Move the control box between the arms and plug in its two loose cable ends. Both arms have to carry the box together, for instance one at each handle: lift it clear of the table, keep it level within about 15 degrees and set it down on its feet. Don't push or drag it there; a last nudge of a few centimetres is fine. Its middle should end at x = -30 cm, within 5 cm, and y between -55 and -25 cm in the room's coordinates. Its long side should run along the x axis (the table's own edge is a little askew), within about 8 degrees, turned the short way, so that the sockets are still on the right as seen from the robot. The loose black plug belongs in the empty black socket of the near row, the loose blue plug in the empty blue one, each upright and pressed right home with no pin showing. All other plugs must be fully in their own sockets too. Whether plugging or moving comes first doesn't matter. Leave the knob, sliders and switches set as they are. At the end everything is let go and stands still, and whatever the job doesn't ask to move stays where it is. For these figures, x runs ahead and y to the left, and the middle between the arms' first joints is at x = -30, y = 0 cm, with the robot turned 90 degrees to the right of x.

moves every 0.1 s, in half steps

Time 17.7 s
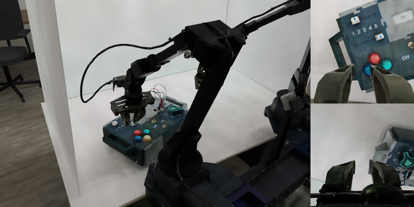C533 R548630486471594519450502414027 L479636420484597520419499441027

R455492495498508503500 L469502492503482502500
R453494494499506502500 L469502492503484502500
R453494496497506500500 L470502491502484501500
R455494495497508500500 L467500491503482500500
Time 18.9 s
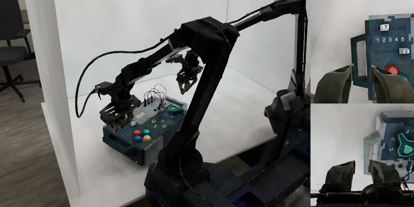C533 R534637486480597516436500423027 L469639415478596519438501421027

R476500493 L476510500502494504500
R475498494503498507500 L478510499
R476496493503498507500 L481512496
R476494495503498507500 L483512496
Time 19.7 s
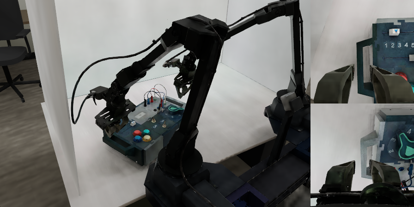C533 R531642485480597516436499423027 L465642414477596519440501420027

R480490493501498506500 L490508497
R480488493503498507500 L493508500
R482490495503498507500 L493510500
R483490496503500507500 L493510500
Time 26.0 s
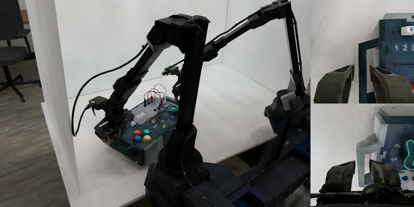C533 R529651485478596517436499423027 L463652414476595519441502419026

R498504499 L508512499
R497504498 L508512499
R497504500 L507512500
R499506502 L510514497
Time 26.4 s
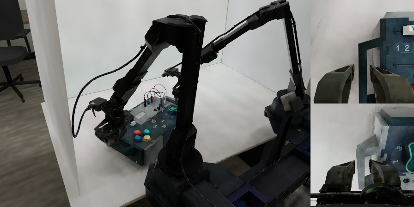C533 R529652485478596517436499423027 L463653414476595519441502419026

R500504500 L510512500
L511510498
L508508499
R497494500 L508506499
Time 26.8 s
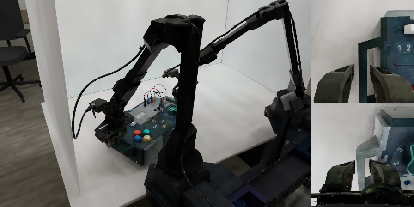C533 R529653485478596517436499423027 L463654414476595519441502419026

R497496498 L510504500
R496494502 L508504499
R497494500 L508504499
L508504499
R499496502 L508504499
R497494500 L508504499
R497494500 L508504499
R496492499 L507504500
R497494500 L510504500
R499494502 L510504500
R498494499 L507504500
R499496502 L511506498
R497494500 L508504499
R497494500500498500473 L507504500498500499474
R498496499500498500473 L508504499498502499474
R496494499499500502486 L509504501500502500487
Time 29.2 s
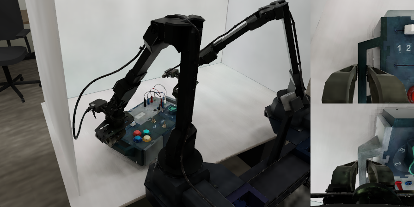C533 R530653485478596517436499423015 L463654414476595519442502419014

R465432507503500517490 L485466521507502507490
R460420508504500518490 L481458523507502510490
R454412509505500521490 L478452528509504511490
R456418510505500521490 L479456527509504511490
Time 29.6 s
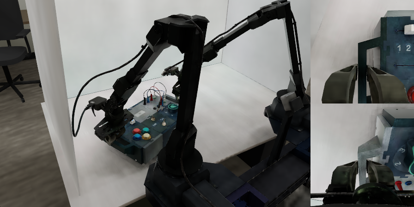C533 R529651486478596517436499423015 L462652414476595519442502419014

R460416508505500521490 L482452526507502510490
R462410505505500521490 L485446521507502510490
R464408506503500520490 L486448520507502507490
R462406505503498520490 L486446520507502507490
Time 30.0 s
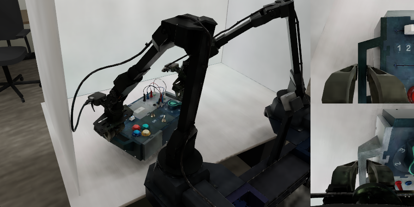C533 R529646486478596517436499423015 L462647414475595520442501419014

R467406506504500518490 L485442521507502507490
R465414505504500518490 L488450521507504507490
R465418505504500518490 L485456521509504509490
R465426505504500518490 L487462518507502507490
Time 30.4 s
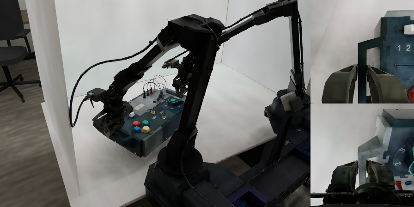C533 R529642486478596517436499423015 L462644414475595520442502419014

R468434504503500517490 L490468517506502509490
R468442504503500517490 L490474517507502507490
R471448506503500517490 L490478517505502506490
R473452503502500514490 L491480516505502506490
R475454504502500514490 L494482513504502505490
R475456507502500514490 L495484514504502505490
R478462504504500512490 L496486512504502505490
R479464505502500511490 L497488510
R478464504502500511490 L497490510503502502490
R480470501502500511490 L497490510
R483472503501500508490 L500494507
R484476501501500508490 L503496507
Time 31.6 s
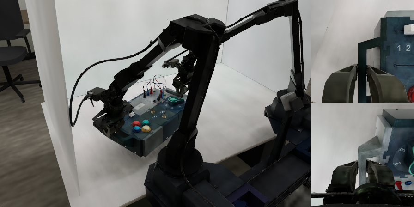C533 R530642485478596517437499423015 L463643414476595519442502419014

R484476501501500508490 L503496507502502501490
R484476501501500508490 L501494508
R483478503501500508490 L499492509
R482478502501500508490 L499492512
R482474504501500508490 L499492509
R483476503501502508490 L497492510
R483476503501500508490 L499492509
R482472502503500510490 L497492510
R482472504503500510490 L499492509
R483476503501500508490 L497490510
R482474504501500508490 L497492510
R483474503501500508490 L499494509
R482474502501500508490 L497490510
R482474504503500510490 L497490510
R482472502503500510490 L497490510
R482474504501500508490 L499492509
R483474503501502508490 L496490512
R482472504501502508490 L499492509
R483474503501502508490 L499492509
R480472503503500510490 L497492510
R482472504503502510490 L497492510
R479472505503500510490 L496492509
R480474503501500508490 L497492510
R482474504501500508490 L497492508
R482472504501502508490 L499492509
R482474504501502508490 L497492510
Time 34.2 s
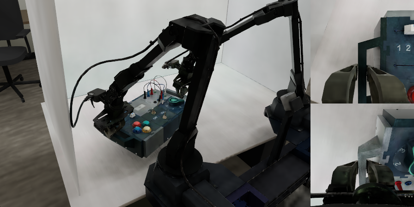C533 R530643485479596516437499423015 L463644414476595519442502419014

R481472506503502510490 L497492508
R481472506503500510490 L500494507
R482474504501500508490 L497492510
R480474503501500508490 L497492510
R482474504503500510490 L499492509
R481474506503500510490 L497492510
R482472504503502510490 L499492509
R482474504501500508490 L497492510
R481472506503502510490 L497492510
R484474506501502508490 L497492510
R480472503501500508490 L497492510
R482474504501500508490 L497490510
R482472504503500510490 L497492510
R479472505503500510490 L497490510
R482474504501500508490 L499492509
R482474504501500508490 L497492510
R489464509502502511490 L503488520504504505490
R499460512504504512490 L508484530505506506490
R501456513502504514490 L509480533505506506490
R505456513502506514490 L514484532505506503490
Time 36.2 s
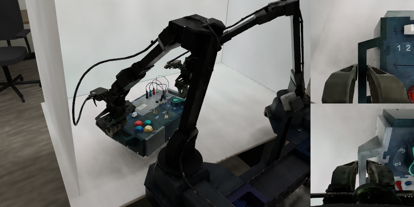C533 R533643486479596517436499424015 L465644416476595519441501420014

R505456511504506515490 L516484533507508505490
R510456514504506515490 L517484534507508505490
R510456514505506513490 L519484535507508505490
R505460513504504512490 L517484532507506505490
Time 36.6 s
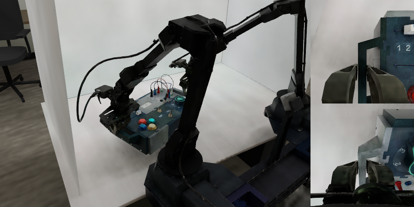C533 R538643487479596518433499426015 L468643419477595520438502422014

R506460512504504512490 L518486530505506503490
R508460513504506512490 L520486531505506503490
R512462514504506512490 L523484533505508503490
R514464512504506512490 L523484533505508503490
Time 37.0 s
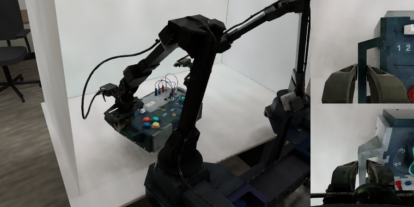C533 R543643488480596518431499427015 L471643422477595521436502423014

R514466512504506512490 L525486535505508503490
R509462511504506512490 L523486533505508503490
R511464513504506512490 L523484533505506503490
R511466513504506512490 L522484535507508505490
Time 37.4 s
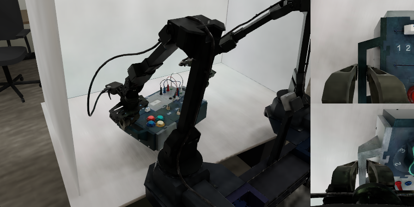C533 R549643489481596519429500429015 L475644425478595521434502425014

R512468514504506512490 L525486537508508503490
R512468514504506512490 L524484539506508502490
R512470514504508512490 L526484540505510503490
R512472514504506512490 L523484541507508505490
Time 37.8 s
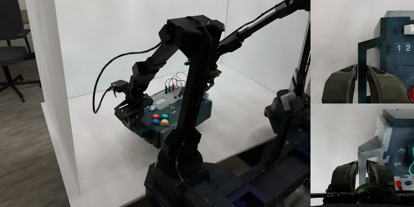C533 R555642490481596519427499431015 L479643428479595522432502427014

R512470514504506512490 L523486541506508502490
R511470515504508512490 L524486542506510502490
R513470516504508512490 L526486543506510502490
R514476515505506511490 L526486543506508502490
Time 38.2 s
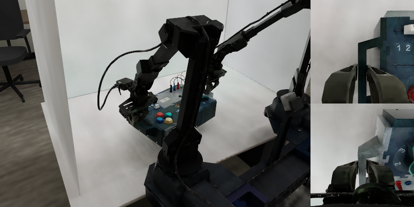C533 R560642491481596520425499434015 L483643432479595523430502429014

R514474515505508511490 L527490541504508501490
R513474516505506511490 L526488540506508502490
R513476516503506510490 L530488541506510502490
R514480515503506510490 L530488541506508502490
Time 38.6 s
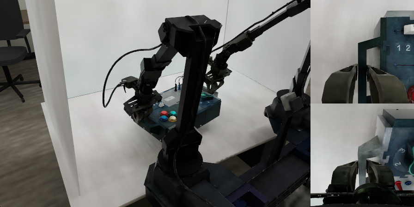C533 R566642493482596521423499436015 L487643435480595524428503431014

R514478515505508511490 L529488542506510502490
R514478515505508511490 L529488542506510502490
R514480515503508510490 L530488544506510502490
R508480516503506510490 L525490537504508501490
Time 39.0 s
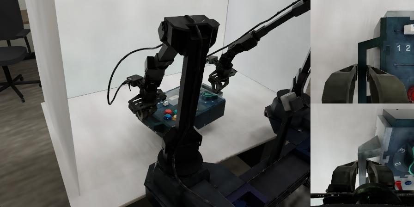C533 R572642494483596522421500438015 L491643439481595525425503433014

R507484515503506510490 L527492538504508501490
R508488516503506510490 L526496536504506501490
R512492514503506510490 L529500535504508501490
R511492515504506508490 L529502535504508501490
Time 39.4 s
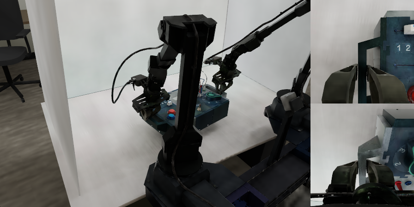C533 R577644494483596521420499440015 L494645441482595525424502435014

R502490514504504508490 L521496532506506502490
R499492512504504508490 L519500528506506502490
R499496512504504508490 L516502529506506502490
R500502510504504508490 L519508525504506501490
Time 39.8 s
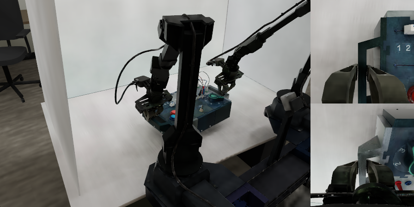C533 R580646495484596522419500441015 L496647443482595525423502436014

R499500509503504507490 L517504524504506501490
R490502510501504508490 L511506523504506501490
R487504511503502507490 L507510517
R486506510503502507490 L506508516
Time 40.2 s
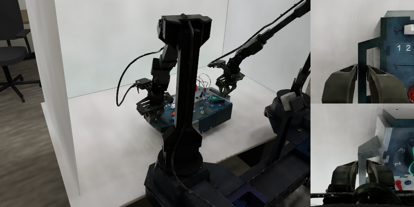C533 R581648495484596522419500442015 L497650444483595524422502437014

R487502508503502507490 L507504515
R487504508503502507490 L508506513
R485502507503502507490 L508506513
R488504506 L509508509
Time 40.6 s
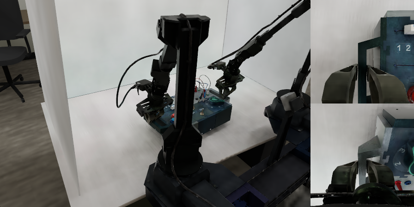C533 R581650495483596522418499442015 L497652445483595525422502437014

R488500506 L508506506
R488500506 L508506503500502500490
R487500505 L508506506
R489502505502502504490 L507506505
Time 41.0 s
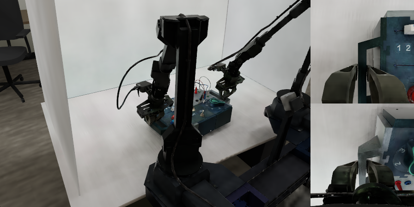C533 R581652495484596522418499442015 L497653444483595524422502438014

R488500506 L508506503
R489502505 L508506503
R490500503 L506504502
R490500503 L507504500
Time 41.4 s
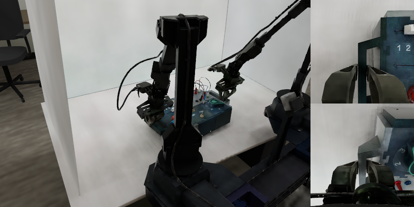C533 R581653495484596523418499443015 L497654445483595525422502438014

R492502501500500503490 L508508499
R492506501 L508512496498502499490
R493506500 L509516494
R493506500 L509518491
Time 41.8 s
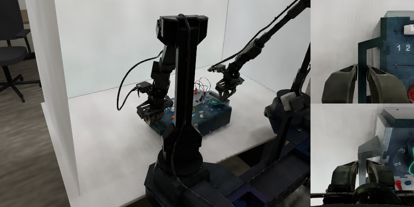C533 R581653495483596523418499443015 L497654445482595526422502438014

R494506498 L510516493
R495506497 L510516493
R494504498 L510514493
R494506498 L509514491
R492504497 L510514493
R495506497 L510516493
R494504498 L510514493
R494506498 L510514493
R495506497 L510516493
R494504498 L510514493
R495504497 L510516490
R494504498 L510516493
R494504498 L511516491
R494506498 L510514493
R492504497 L510516490
R497506498 L510514493
R494504498 L510514493
R494504498 L512514494
R495506497 L510514493
R494504498 L509516491
R492504497499500502514 L510516493497502498514
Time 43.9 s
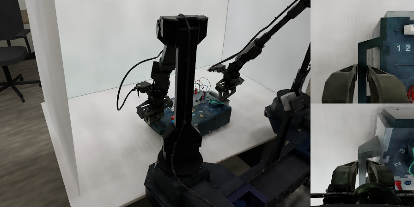C533 R581653495483596523418499443015 L497654445482595526422503438015

R495506497497500500510 L510516493497502498511
R494504498498500499507 L509514491496502499508
R496500499 L505510489
R494500501 L504508491
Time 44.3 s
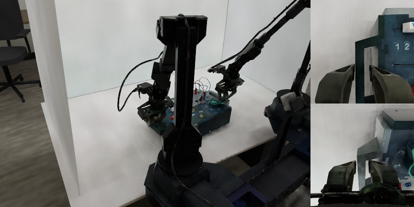C533 R581654495483596522418499443024 L498655446483595526421503439024

R494500501 L503508490
R493488503 L504496488
R493474503 L504484491
R493464503 L503472492
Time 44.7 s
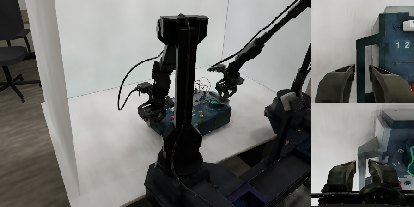C533 R582652495484596522417499444024 L498654445483595525422502438024

R492466501 L502470497
R493466500500500503500 L500470497
R495468497499502502500 L498468503
R496466495500504500500 L497466505
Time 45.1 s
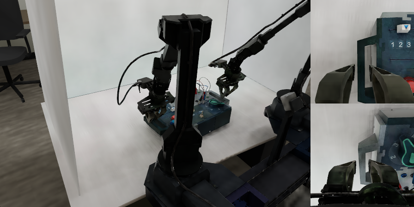C533 R582647494484596522416499445024 L498649445483595525421502438024

R497466493500506500500 L495466504
R497466493500506500500 L493466503
R498466496498506499500 L490464503
R495472497 L492474501
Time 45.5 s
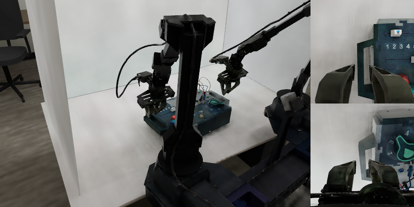C533 R583642493486597522415499448024 L498643445483595525421502439024

R493474493498508499500 L484480506
R491474491500512500500 L477482511
R491472489500512500500 L472480515
R491472489498510499500 L471482514500500500500
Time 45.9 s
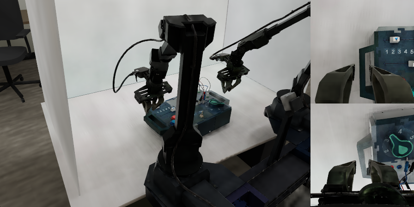C533 R583638491488597522411500454024 L495639448483595525420502439024

R491470489498512499500 L471484514
R494472488498512499500 L471486516
R491474489498510499500 L474486516
R489480495498510499500 L474494513499500502500
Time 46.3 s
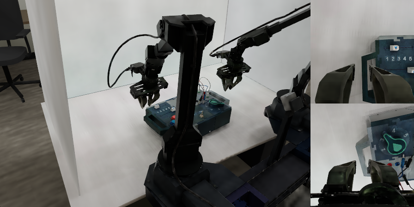C533 R583635489492597521408500461024 L491636451483595526420502440024

R488486496498510499500 L471496516
R490490497498510499500 L468498521
R490492497498510499500 L466498520
R488492499497512498500 L467498519500500500500
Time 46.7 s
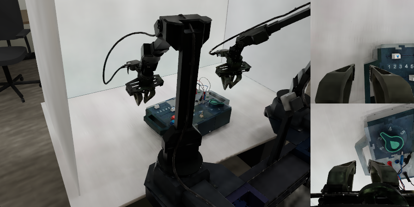C533 R582633488494598521405501468024 L487635454483595527420502441024

R487494498497512498500 L467498519
R488494496497512498500 L467500516
R488494496497512498500 L466496520
R485492497498510499500 L466498517500500500500
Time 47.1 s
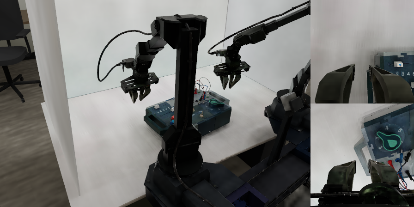C533 R581633488497598519403502476024 L482634458483595527419502441024

R488494499498510499500 L467498519
R487492498497510500500 L466496520
R487492498497512498500 L465496519499500502500
R488494496497512498500 L466498520
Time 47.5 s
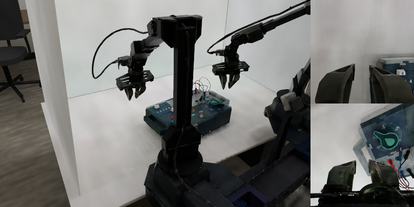C533 R581632487500598517402503483024 L478634462483595528419502442024

R488494496497512498500 L467496519
R486494495497512498500 L469496520500502500500
R483494496497512498500 L467494519
R481492496498514499500 L466496517
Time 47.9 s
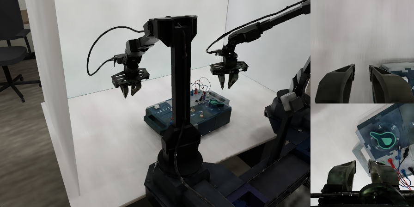C533 R579632487503599515400504491024 L473633465483595528418502443024

R483492496498514499500 L467496519
R486494495497514498500 L467498519500500500500
R487494498497512498500 L467494519
R482492495495518497500 L466494517
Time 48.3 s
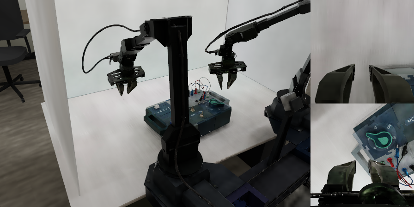C533 R578631486506599513400506501024 L469632469484595528417502444024

R476490493495526497500 L466494517502500501500
R474490492495526497500 L468494517
R472490485492530494500 L476494510
R469490485490536493500 L486496502
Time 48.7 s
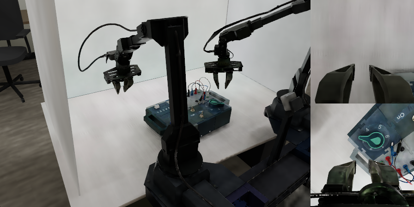C533 R575630484511599508402509519024 L465632471483594529417503444024

R464488485490540493500 L491498499
R464490485490540493500 L491496499
R466490486490540493500 L491498499
R468490490490542493500 L490496500
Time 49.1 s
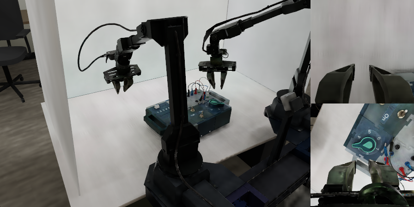C533 R570629482516599499411515543024 L465632472483594529417503444024

R466492493489542495500 L491498499
R465492497489544495500 L494500498
R466496503492538494500 L494498498
R465496507492532494500 L491496499
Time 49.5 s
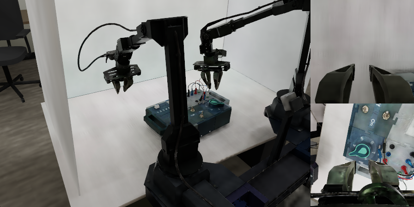C533 R565629481519598489425522562024 L465632472483594529417503444024

R466498510493528495500 L491498499
R474498509495520497500 L492498497
R477498511497518498500 L492498497
R478496514496520499500 L492498497
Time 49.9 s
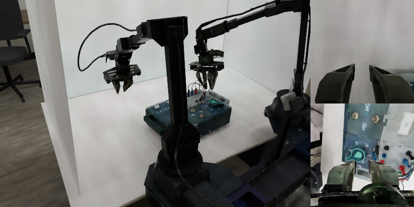C533 R561630482520597484434526571024 L465632472483594529417503444024

R480498515496520499500 L494498498
R478498514496520499500 L494498498
R481498513497516498500 L494498498
R483498510497516498500 L494500498
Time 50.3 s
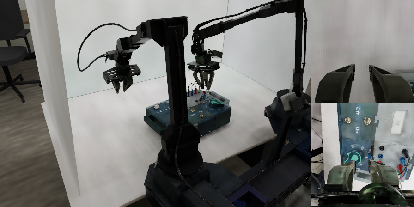C533 R558631483519596479442528577024 L465632472483594529417503444024

R484500508497516498500 L494498498
R487500508497516498500 L496498499
R486500510497514498500 L497500498
R486498510497514500500 L496500499
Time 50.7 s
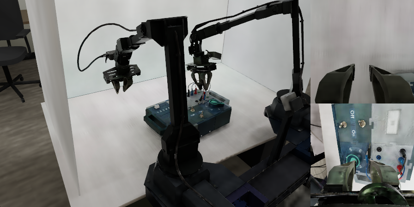C533 R556632484519595476449531581024 L465632472483594529417503444024

R490496507497510500500 L495500497
R495498504 L496500499
R497502505 L493498500
R497504505 L496498499
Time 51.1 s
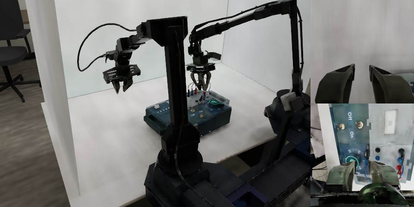C533 R555633484518595474452531582024 L465632472483594529417503444024

R498504503 L495498497
R497506500 L496498499
R500506500 L496498499
R501508498 L494496498
